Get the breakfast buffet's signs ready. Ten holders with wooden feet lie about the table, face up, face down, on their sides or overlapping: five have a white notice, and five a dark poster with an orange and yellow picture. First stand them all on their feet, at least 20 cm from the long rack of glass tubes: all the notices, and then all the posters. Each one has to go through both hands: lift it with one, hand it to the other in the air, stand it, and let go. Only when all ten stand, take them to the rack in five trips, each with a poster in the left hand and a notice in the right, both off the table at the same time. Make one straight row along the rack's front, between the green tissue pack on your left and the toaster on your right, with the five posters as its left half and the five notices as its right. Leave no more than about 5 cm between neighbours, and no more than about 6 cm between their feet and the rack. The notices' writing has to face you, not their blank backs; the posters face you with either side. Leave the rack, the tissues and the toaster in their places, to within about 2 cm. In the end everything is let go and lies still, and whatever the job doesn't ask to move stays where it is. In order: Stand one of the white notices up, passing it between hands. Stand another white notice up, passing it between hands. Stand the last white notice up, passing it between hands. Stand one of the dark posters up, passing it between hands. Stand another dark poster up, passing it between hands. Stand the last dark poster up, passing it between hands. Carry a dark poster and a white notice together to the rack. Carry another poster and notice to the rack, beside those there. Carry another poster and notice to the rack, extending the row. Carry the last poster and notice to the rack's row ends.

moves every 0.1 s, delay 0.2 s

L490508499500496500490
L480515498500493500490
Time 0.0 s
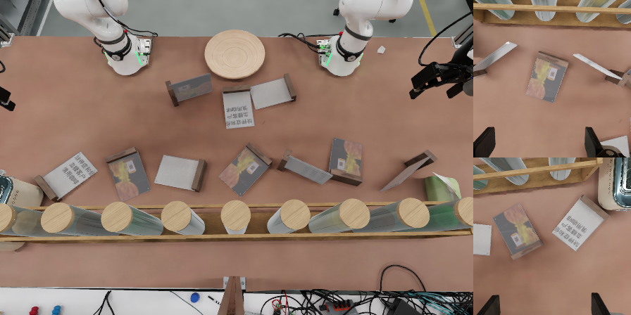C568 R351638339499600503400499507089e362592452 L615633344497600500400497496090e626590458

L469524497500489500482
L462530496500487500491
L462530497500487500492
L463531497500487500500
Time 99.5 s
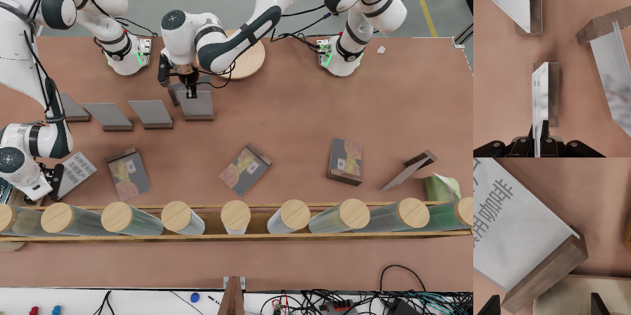C568 R308744314459591499502500400089e363619410 L457718402500600501498499600007e567624442

hold
R502500501
R502500501
R502500501
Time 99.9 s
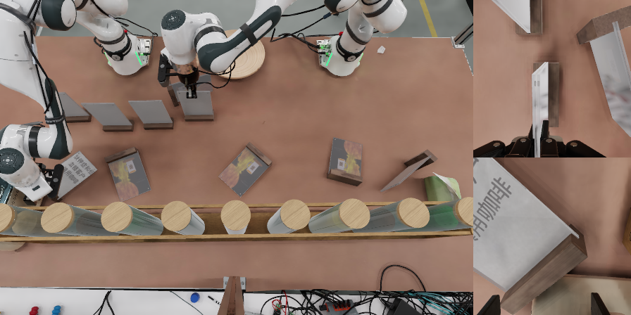C568 R307744314459591499502500400089e363620410 L457718402500600501498499600007e567624442

R502500501
R502500501
R502500501
R501507501
R501513501
R501514501
R500517500
R500517499
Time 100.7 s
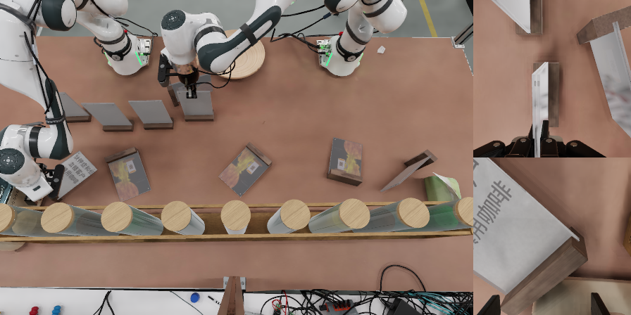C568 R308745314460591500501500400089e363620409 L457718402500600501498499600007e567624442

R499516497
R499512495
R499511494
R499511493
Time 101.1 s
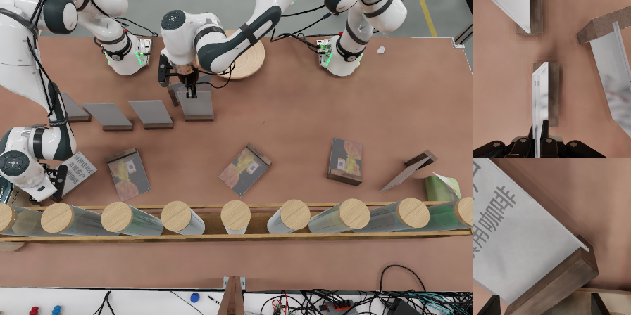C568 R308749315460592501502502400089e363622408 L457718402500600501498499600007e567624442

R499512493
R499513493
R498511493
R498509492497501499500
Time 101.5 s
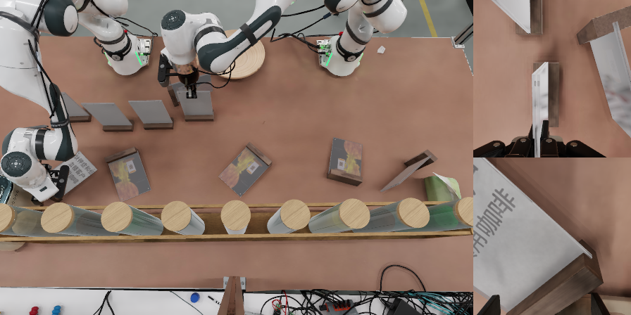C568 R308751316460592501502502400089e363623407 L457718402500600501498499600007e567624442

R499506492497501499500
R499504492497501500500
R499503493
R499503494
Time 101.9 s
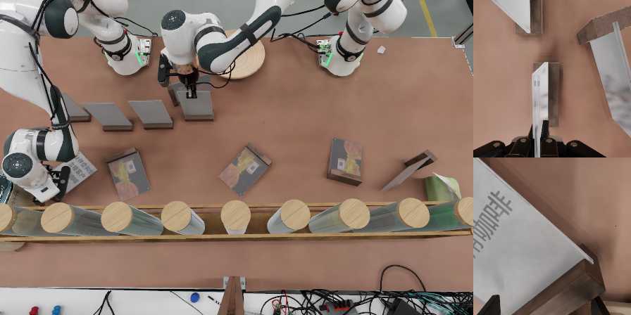C568 R308753315461592501502502400089e363624407 L457718402500600501498499600007e567624442

R499503495
R499503496
R499502498
hold
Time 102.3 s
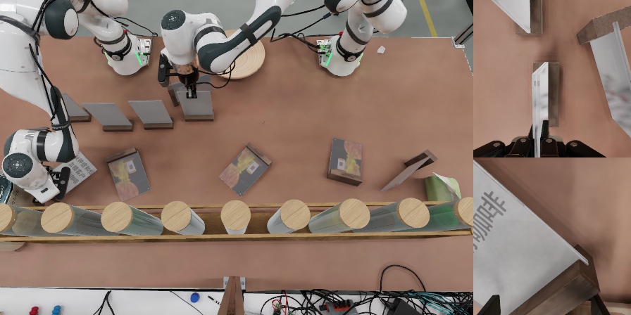C568 R308753314461592500502501400089e362624406 L457718402500600501498499600007e567624442

hold
R498498500
R498498500
R499498501
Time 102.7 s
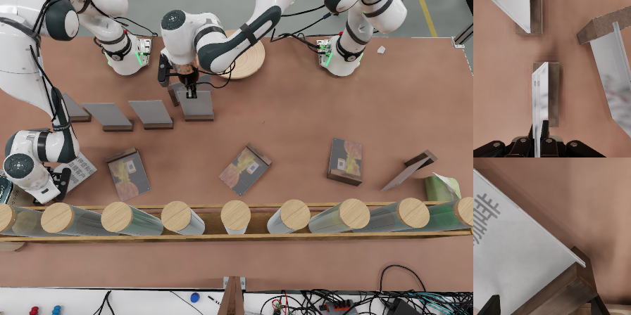C568 R308754314461592499501500400089e362625406 L457718402500600501498499600007e567624442

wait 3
R501499507
R502499513
R503499521
R505498528
R509496535500505497500
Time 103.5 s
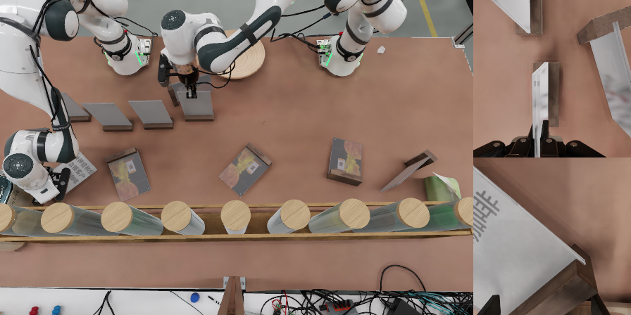C568 R308754314460592499501500400089e362625406 L457718402500600501498499600007e567624442

R513493539500510494500
R517490541500515491500
R520491544500518488500
R522492546499520486500
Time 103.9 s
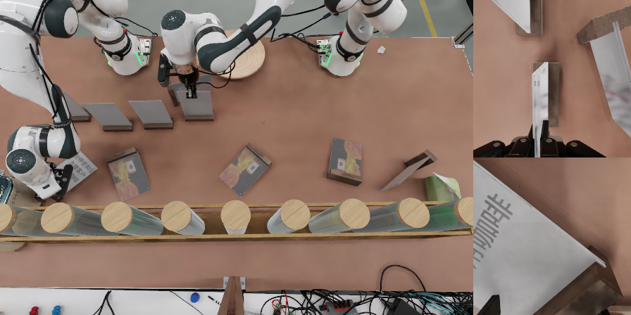C568 R308756320462592501495499400089e363623407 L457718402500600501498499600007e567624442

R523493546499522485500
R524493547498522485500
R526493546498523485500
R522492537499516489500
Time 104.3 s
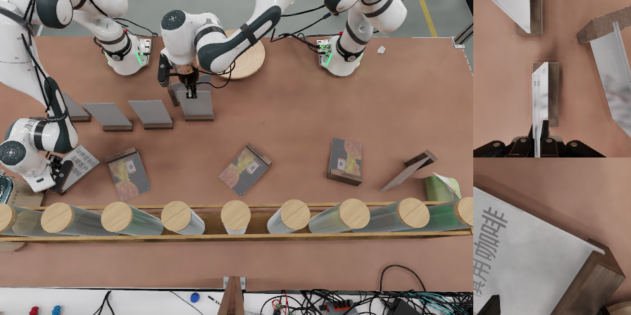C568 R311756329472596505475498403089e361618411 L457718402500600501498499600007e567624442

R519492527500509492500
R516477516500504495500
R514464510500502496500
R511457510498506495500
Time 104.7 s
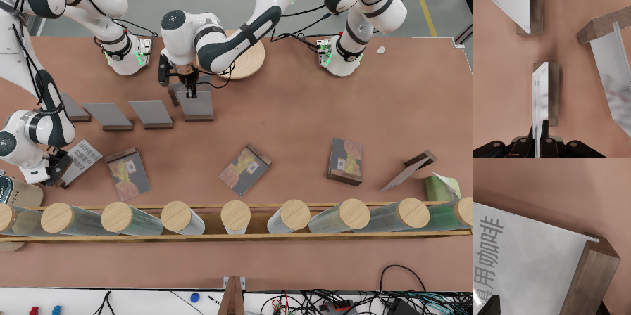C568 R313756336481598507461499408089e359614415 L457718402500600501498499600007e567624442

R507454512495510494500
R502460515492515493488
R498468519489519492488
R495474521487521491481
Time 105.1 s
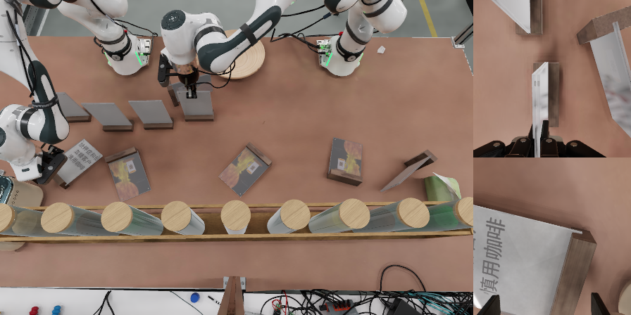C568 R314747335483598504455496411089e358610419 L457718402500600501498499600007e567624442

R494477519485522491493
R499483517489516494493
R505487514494509496500
R511490511497504497500
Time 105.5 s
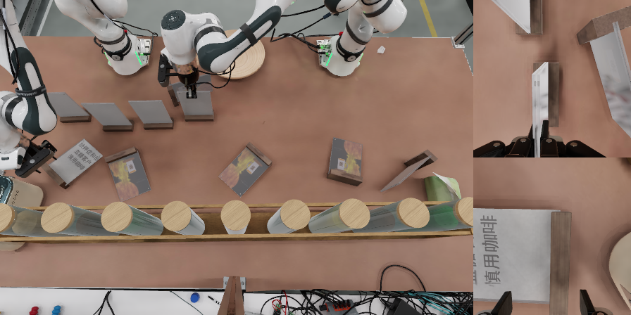C568 R309741337489599495438489422070e356605426 L457718402500600501498499600007e567624442

R513492507498502497500
R512493505498501497500
R512494505498500497500
R510494505
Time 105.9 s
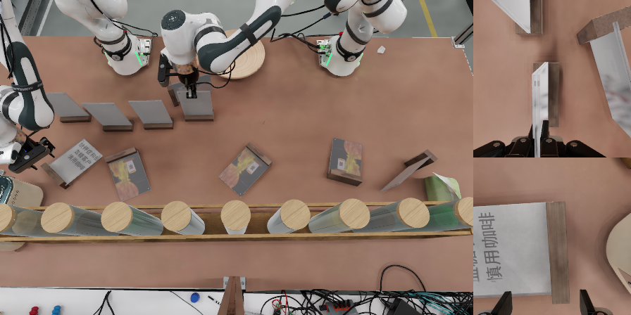C568 R308739339490599492433488426070e355603429 L457718402500600501498499600007e567624442

R507494505
R503496504
R500498502
hold
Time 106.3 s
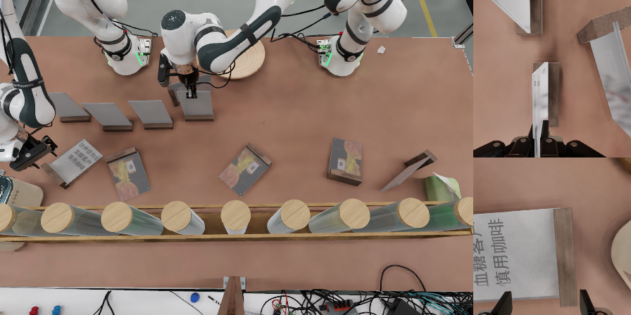C568 R311738340492599491433488427070e356602431 L457718402500600501498499600007e567624442

R497502499
R497503498
R497503498
R498503498
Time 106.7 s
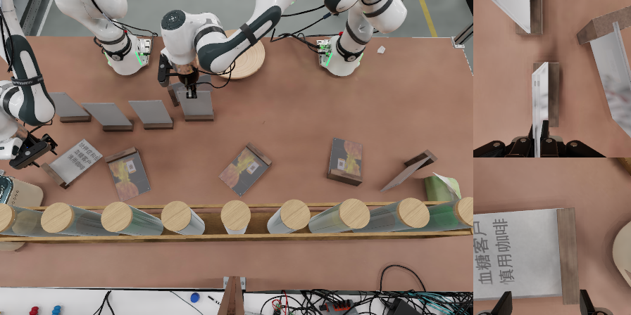C568 R312737341492599491433488427070e356601432 L457718402500600501498499600007e567624442

R499502497
R499502497
R499502497
R499502497
R498502498
R503508486500498501500 L500500500500500500529
R507513474501496501500 L500500500500500500529
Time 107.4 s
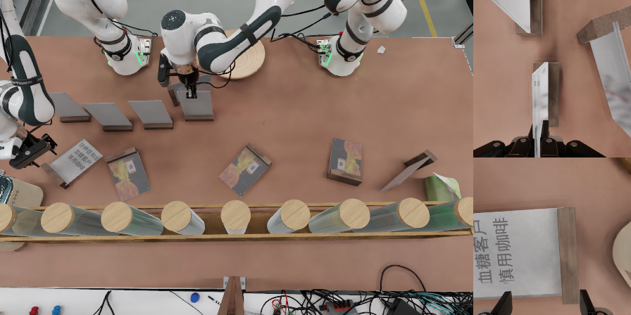C568 R312737341492599491433488426070e356601432 L457718402500600501498499600007e567624442

R506524472501496501500 L500500500500500500529
R503534475 L501501500500500499517
R498543482 L502488500500500499505
R494547488 L501475500
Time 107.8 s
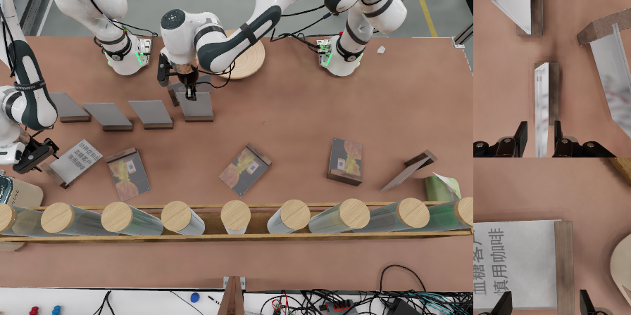C568 R314740336492599490436488424070e356604428 L456717402499600500498500600034e567624442

R493535492 L500462500
R494520494 L500454500
R496506495500500500460 L501465501
R499497495499500500460 L502479501
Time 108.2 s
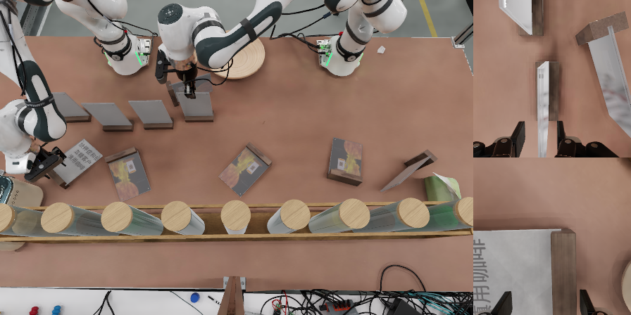C568 R313752333492599491436488424070e355610420 L456711402500600501498499600036e568624442

R500495497499500500460 L502493501
R501497500500500500460 L502502501
R503498506501500499464 L502504501
R503499507501500499471 L501504501
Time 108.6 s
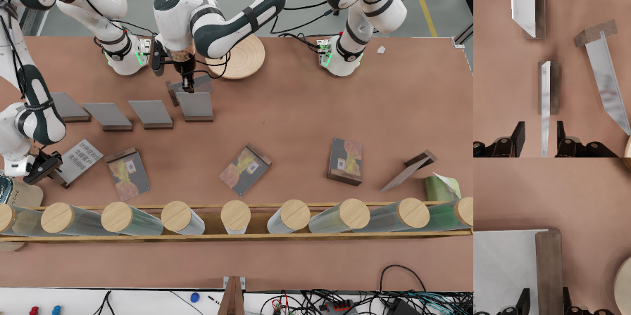C568 R312753331491599490436487424032e354611418 L456703402500600500498500600036e569622443

R504497508501500499476 L501504501
R504497508501500499476 L501503501
R504497508501500499476 L501502501
R504497508
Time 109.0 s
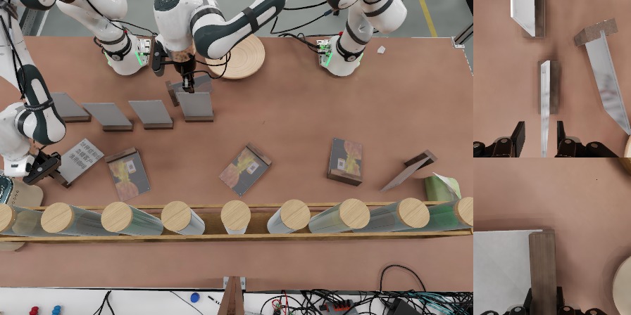C568 R312752331491599490436486424024e354611418 L457704402500600500498500600036e569622443

R504497508
R504497508
R504497508
R506480507502501498490 L499487499502495503524
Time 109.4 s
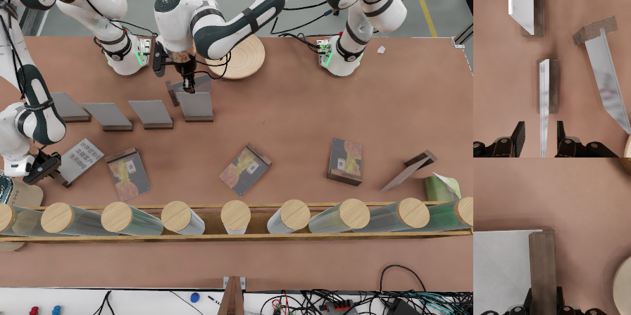C568 R312752331491599490436486424024e354611419 L457704402501600501498499600036e569622443

R507464506502502498490 L500475498505490505524
R514446504502505496490 L501464497507485507535
R520433502501508494490 L503456497509482508523
R526434503502510493490 L505458497510482507514
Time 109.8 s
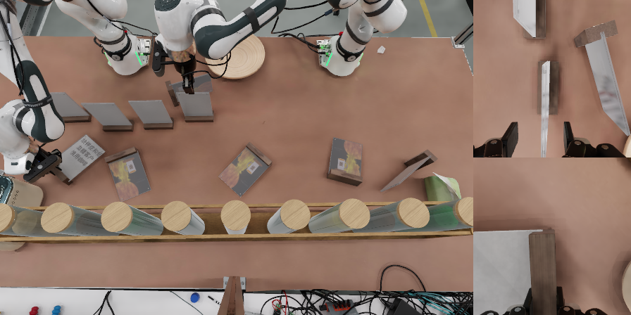C568 R314749334494600492436490424024e354609421 L456702401499600502495498600056e569621442

R529441504502512493490 L506464499510484506500
R531450504502512493490 L507470501510485505500
R522468502501510496490 L506481504508489503500
R523472502501510496490 L507483504508489503500
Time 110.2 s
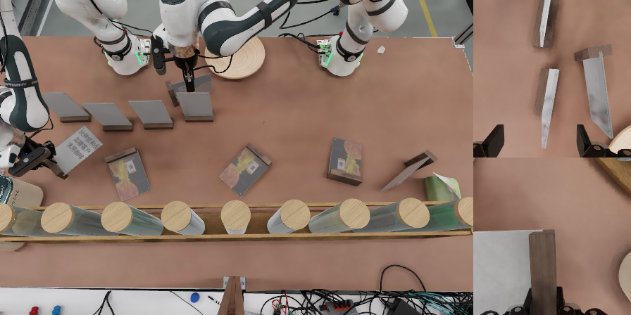C568 R322731335502600495431498428024e356601431 L457690398490599507480491598076e573617441

R525473502502511495490 L508481504508489503500
R531469502503513494490 L508477502509487504500
R523473500502511496490 L508481502507490503500
R526471499501511496490 L509480500507489504500
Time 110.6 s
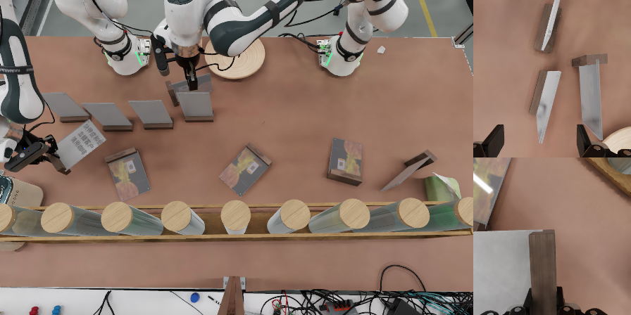C568 R330724338508600497426504433024e358598437 L458685397486598511472485595076e576615441

R529470500501512495490 L509480500508489504500
R534469502502513494490 L508478498509487505500
R526475501502511496490 L507482499507490504500
R528475501502511496490 L507482497507489504500
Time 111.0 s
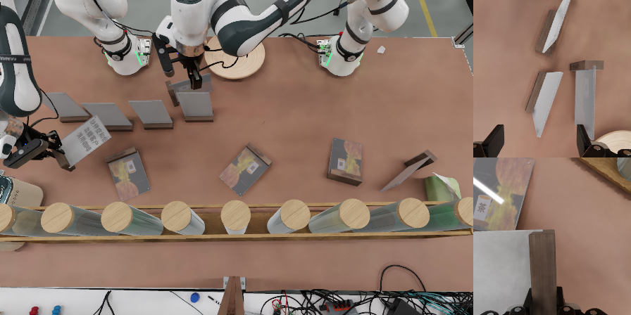C568 R339717339514599499421511439024e359596442 L460680395481597514464480591076e579613440

R531476502502512495490 L507481497507488505500
R537475503502513494490 L508480495508487506500
R528479501502511496490 L507484497507490505500
R530478502502511496490 L509484495507489504500
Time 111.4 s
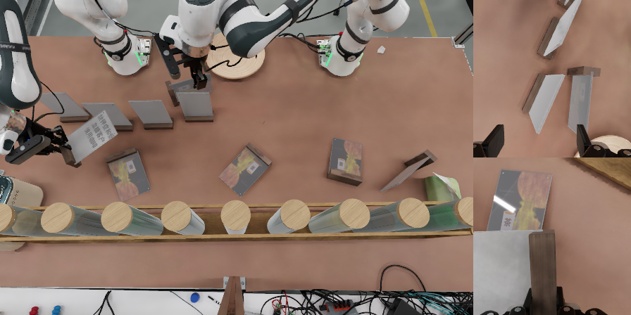C568 R349711341521598500418518445024e360594446 L461675392476596516457474587076e582611440

R532478502502512495490 L509483495508488504500
R538477503503513494490 L509481493508487505500
R529481501502511496490 L507485495507490505500
R531482502502511496490 L509485493507489505500
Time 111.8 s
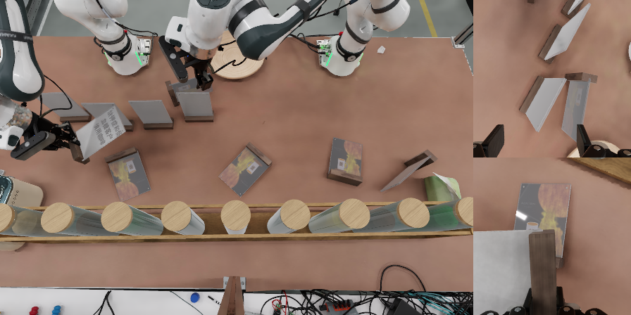C568 R359706344527596501416524452024e361593450 L464671388471594519451469581076e585609439

R533482502502512495490 L509485493507488505500
R539481504503514494490 L510484491508487505500
R530483502502511495490 L509486494507490504500
R532483502502512495490 L510486492507489504500
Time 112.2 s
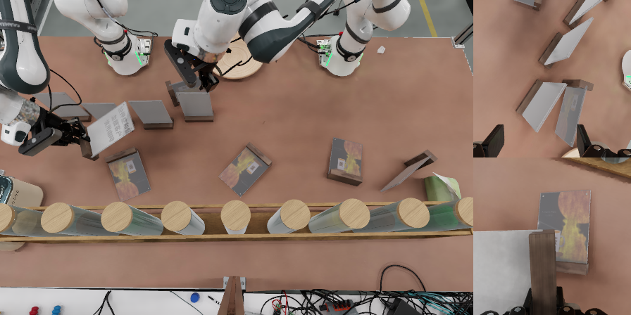C568 R370702346533594501414531458024e362592454 L466667385465592520445463575076e588607439

R534483502503512495490 L510486490507488505500
R539482503503514494490 L511485488508487506500
R530485501503511496490 L510488491507489504500
R533485501503512495490 L512488490507489504500
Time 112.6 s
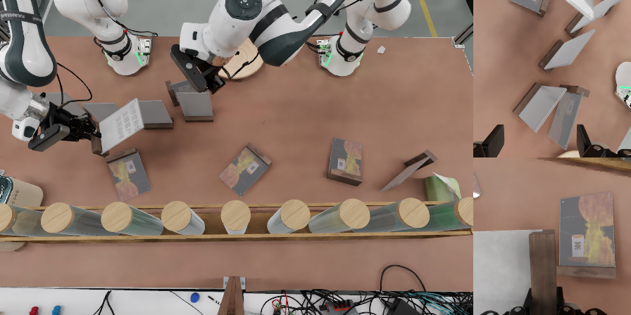C568 R381699348539592501414537466024e363591458 L468664381460589521440457568076e591605439

R535485501503512494490 L511488489507488505500
R541484501503514493490 L511486487508487506500
R530486499502512496490 L510489491506489504500
R532486499502512496490 L512489490507489504500
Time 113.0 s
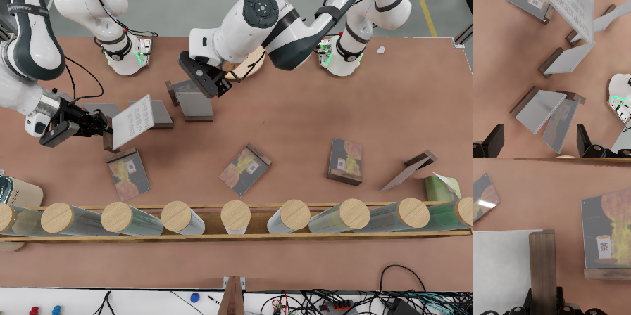C568 R392697351546589501414544473024e364590461 L471661376455587521436452560076e594604438

R534486498501513495490 L511489489507488505500
R541486498501515494490 L512488486508487506500
R531489496501513496490 L511490489506490504500
R532489497501513496490 L512490489507489504500
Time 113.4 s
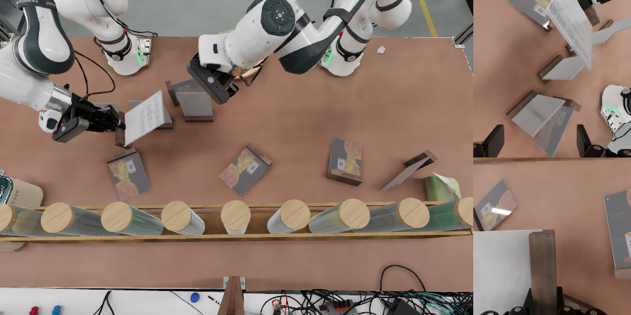C568 R403694354551586501416551480024e365590463 L474659371450584521433447552076e597603438

R535488497502513495490 L511489488507488505500
R541487498502514494490 L511488486508487506500
R532488496502512495490 L510491490507490505500
R533489497502513495490 L511491489507489505500
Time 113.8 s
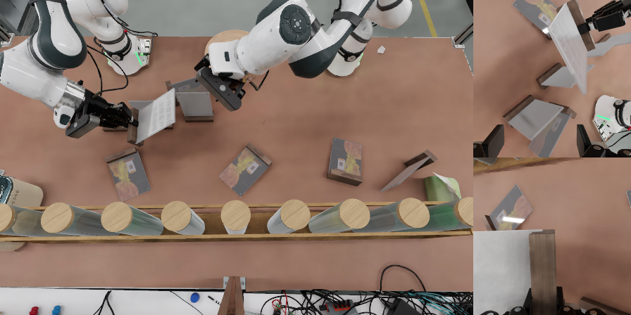C568 R414693356556583499418556488024e365589466 L477658367445581520431442544076e599602438

R536488497502514494490 L511490487507488505500
R541488497502515494490 L512490485508487506500
R532489496502512496490 L511491489507490505500
R533489497502512496490 L511491490506490504500
